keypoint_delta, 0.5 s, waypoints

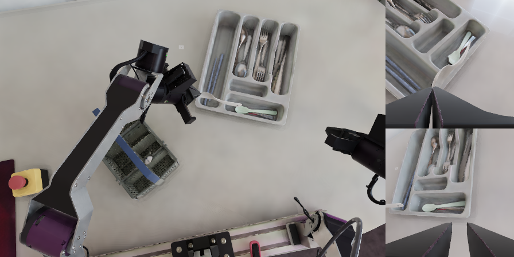R 319 545 143, -23 76 61, 93 35 -9, 15. L 13 604 258, 63 73 26, 42 -4 -91, 2. Camera 762, 0 96 26, 100 0 0

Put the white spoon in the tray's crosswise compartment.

R500500500496498500504501500 L567570524516485487519491477
